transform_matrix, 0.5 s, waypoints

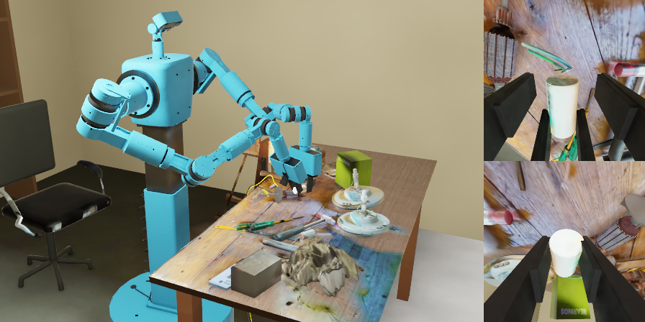R 538 71 99, 24 37 -90, -85 53 0, 24. L 559 101 97, 1 -1 -100, 84 -54 1, 54. Camera 947 -1678 864, -32 88 -34, 94 34 0
right matrix: -0.470 -0.851 0.235 0.538 -0.764 0.526 0.375 0.071 -0.442 -0.004 -0.897 0.099; gripper: 0.024
left matrix: 0.543 0.840 0.011 0.559 0.840 -0.543 -0.009 0.101 -0.002 0.014 -1.000 0.097; gripper: 0.054

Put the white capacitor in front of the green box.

right matrix: -0.471 -0.850 0.236 0.538 -0.763 0.527 0.375 0.071 -0.442 -0.003 -0.897 0.099; gripper: 0.013
left matrix: 0.543 0.840 0.006 0.557 0.840 -0.543 -0.005 0.100 -0.001 0.007 -1.000 0.089; gripper: 0.037
